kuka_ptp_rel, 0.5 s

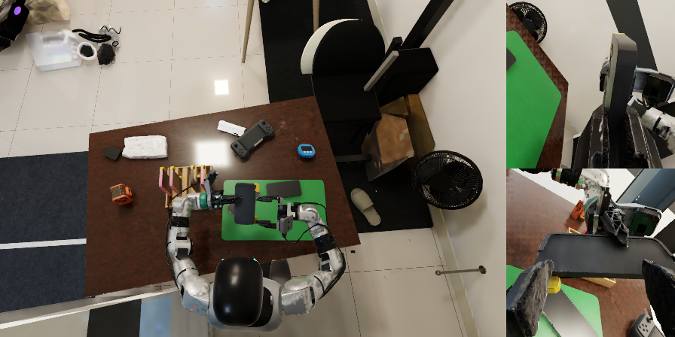R joints -36 -49 24 3 35 -27 60, 266 -41 214, 8 99 -7, 85 -3 52, 74. L joints -58 39 -14 32 -66 70 -67, 310 32 212, 3 -99 11, -52 8 85, 10. Camera 73 -29 1151, 35 1 -94, 0 -100 -1

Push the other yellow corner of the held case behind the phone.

R: PTP_REL {A1 -8.40, A2 6.63, A3 0.49, A4 16.76, A5 -0.07, A6 -4.30, A7 7.48}
R: GRIP(75.5)
L: PTP_REL {A1 0.01, A2 0.01, A3 0.07, A4 0.00, A5 -0.09, A6 0.09, A7 0.11}
L: GRIP(0.0)
